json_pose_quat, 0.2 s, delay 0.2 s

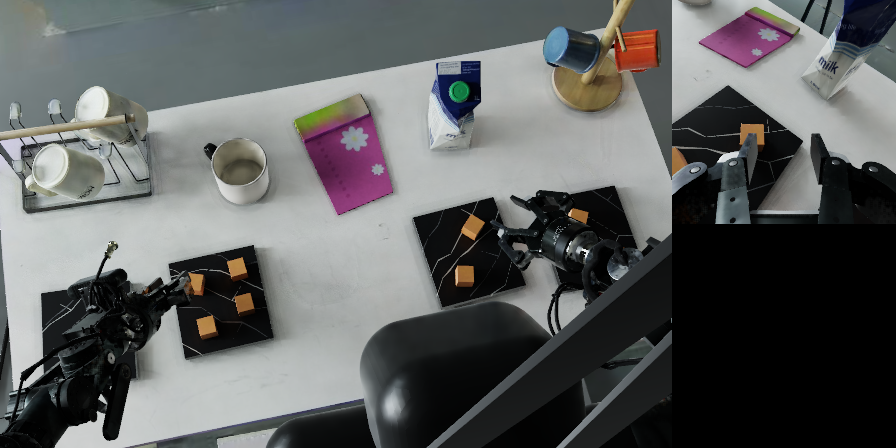R 434 -271 102, 69 41 -60, 63 -74 22, 48. L 414 288 97, 62 -37 -69, -7 -91 42, 48. Camera -71 105 1452, 37 -6 -93, -17 -98 0
{"right": {"position": [0.434, -0.271, 0.102], "rotation": [0.056, -0.821, -0.354, -0.445], "gripper": 0.048}, "left": {"position": [0.414, 0.288, 0.097], "rotation": [0.214, 0.919, 0.036, 0.328], "gripper": 0.048}}

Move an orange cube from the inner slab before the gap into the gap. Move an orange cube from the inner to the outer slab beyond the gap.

{"right": {"position": [0.430, -0.260, 0.086], "rotation": [0.092, -0.838, -0.363, -0.396], "gripper": 0.047}, "left": {"position": [0.405, 0.278, 0.083], "rotation": [0.140, 0.943, -0.037, 0.300], "gripper": 0.047}}
